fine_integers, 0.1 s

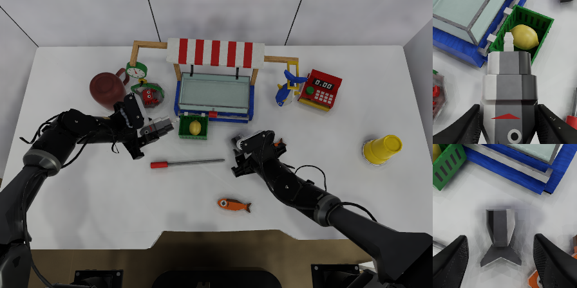R 346 -84 48, 63 33 -71, 45 -89 -1, 56. L 386 166 90, 29 -52 -80, -92 -38 -9, 46. Camera 127 2 757, 31 -1 -95, -2 -100 0
34609,-8442,4762,-26651,-6316,-11016,5592,38571,16557,9025,22566,-15568,8204,4592

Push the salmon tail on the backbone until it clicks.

34625,-8445,4750,-26650,-6338,-11019,5586,38529,16535,9024,22550,-15568,8186,3528
